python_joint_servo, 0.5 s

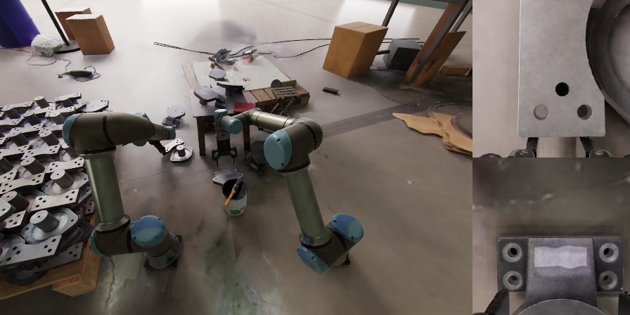R joints 122 -51 72 -93 -83 202, 461 105 92, -32 -5 -95, 17 -99 -1, 88. L joints 95 -58 98 -138 -97 229, 639 538 30, 12 -12 -99, -69 -73 1, 33. Camera -340 57 954, 71 -1 -71, -2 -100 0
right.servo_j([2.132, -0.898, 1.250, -1.630, -1.442, 3.519])
right.gripper.move(0.088)
left.servo_j([1.665, -1.007, 1.718, -2.401, -1.699, 3.991])
left.gripper.move(0.033)

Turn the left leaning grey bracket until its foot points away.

left.servo_j([1.659, -0.962, 1.631, -2.344, -1.714, 4.145])
left.gripper.move(0.034)
